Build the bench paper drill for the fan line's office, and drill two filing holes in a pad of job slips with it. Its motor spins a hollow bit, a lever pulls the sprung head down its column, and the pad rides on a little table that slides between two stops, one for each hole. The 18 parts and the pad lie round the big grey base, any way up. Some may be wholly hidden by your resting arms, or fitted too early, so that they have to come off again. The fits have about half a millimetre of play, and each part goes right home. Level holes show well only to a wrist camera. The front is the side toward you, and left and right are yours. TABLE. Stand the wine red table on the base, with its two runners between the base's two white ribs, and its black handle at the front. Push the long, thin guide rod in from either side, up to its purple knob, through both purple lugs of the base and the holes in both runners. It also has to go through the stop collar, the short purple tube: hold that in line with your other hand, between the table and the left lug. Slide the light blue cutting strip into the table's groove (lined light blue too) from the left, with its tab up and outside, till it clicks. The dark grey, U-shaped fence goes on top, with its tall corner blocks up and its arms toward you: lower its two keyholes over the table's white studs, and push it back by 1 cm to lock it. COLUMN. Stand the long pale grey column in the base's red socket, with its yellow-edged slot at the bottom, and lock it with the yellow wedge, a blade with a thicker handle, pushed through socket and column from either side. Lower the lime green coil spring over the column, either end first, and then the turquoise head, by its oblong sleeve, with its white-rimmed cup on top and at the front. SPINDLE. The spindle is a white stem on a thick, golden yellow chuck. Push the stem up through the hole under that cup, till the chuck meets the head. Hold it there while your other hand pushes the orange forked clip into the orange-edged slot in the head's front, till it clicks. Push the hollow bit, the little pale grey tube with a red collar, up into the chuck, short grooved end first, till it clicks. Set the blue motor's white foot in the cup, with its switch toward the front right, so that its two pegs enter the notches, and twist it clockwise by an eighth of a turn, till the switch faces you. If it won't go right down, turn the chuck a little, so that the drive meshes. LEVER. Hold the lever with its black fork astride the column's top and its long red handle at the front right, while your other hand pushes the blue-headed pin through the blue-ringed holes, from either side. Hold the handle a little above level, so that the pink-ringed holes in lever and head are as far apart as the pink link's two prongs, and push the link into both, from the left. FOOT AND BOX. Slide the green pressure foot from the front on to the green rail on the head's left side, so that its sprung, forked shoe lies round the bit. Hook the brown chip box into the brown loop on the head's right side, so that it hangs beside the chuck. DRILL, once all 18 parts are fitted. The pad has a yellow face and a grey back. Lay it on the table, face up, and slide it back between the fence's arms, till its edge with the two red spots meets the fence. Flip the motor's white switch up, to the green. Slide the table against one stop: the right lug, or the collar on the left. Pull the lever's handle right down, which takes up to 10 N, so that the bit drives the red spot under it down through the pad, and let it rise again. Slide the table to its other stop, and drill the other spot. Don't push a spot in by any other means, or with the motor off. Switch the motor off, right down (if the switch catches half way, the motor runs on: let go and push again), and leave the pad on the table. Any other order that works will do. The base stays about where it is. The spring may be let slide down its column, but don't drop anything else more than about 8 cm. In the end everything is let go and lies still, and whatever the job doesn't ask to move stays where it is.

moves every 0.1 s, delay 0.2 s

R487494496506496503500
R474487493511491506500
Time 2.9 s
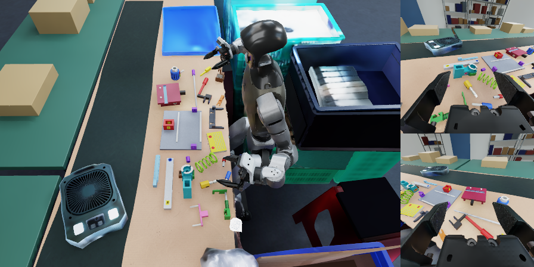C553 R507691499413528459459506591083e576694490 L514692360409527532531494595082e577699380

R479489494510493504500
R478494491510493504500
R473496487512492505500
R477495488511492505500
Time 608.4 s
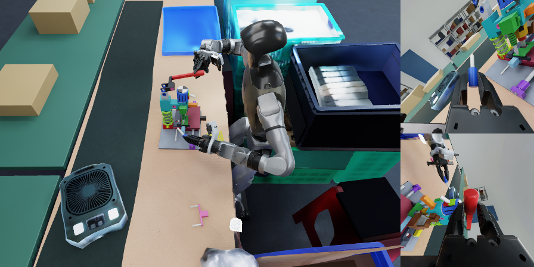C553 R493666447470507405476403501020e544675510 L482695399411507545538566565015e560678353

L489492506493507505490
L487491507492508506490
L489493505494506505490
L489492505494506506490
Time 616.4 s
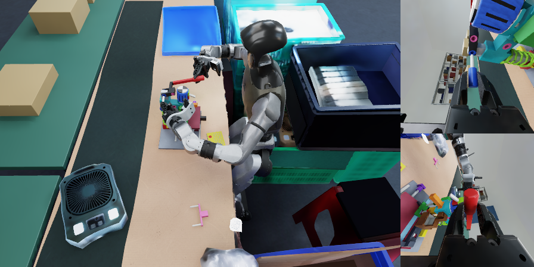C553 R493673447470505405475403502020e545680508 L462679424451513586524597499015e524678365

L501501500
L501501501
L501501503
L500501505
L500501504
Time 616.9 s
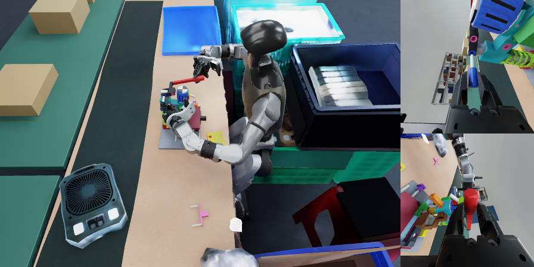C553 R493673447470505405475403502020e545680508 L463679424451513586524597499015e524678365

L501502505
L501502506
L501502505
L501503505
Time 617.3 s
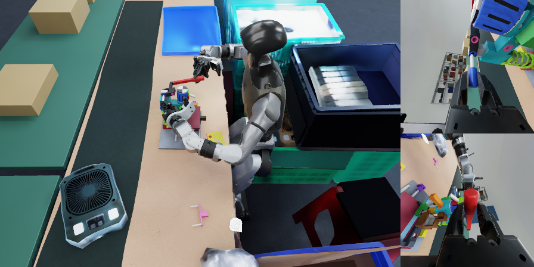C553 R493673447470505405475403502020e545680508 L462679425451513586524597500015e524678365

L501502507
L501502506
L501501506
L501501506
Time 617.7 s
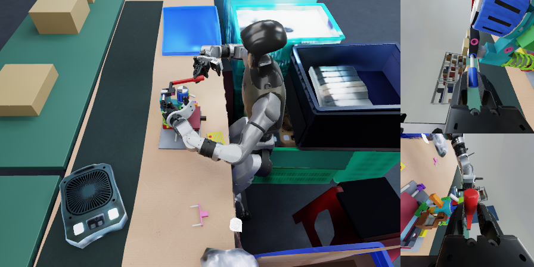C553 R493673447470505405475403502020e545680508 L463679427451513586525597499015e524678365

L501501506
L501500507
L500500506
L500500506
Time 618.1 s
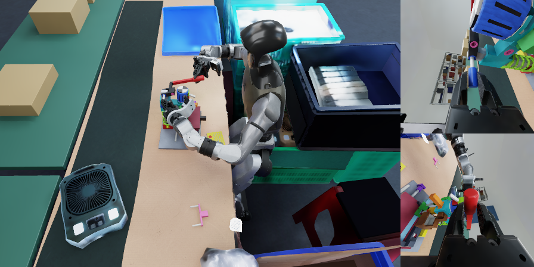C553 R493673447470505405475403502020e545680508 L463679428451514586525597499015e523679366

L500500504
L500500503
L500500502
L500499502
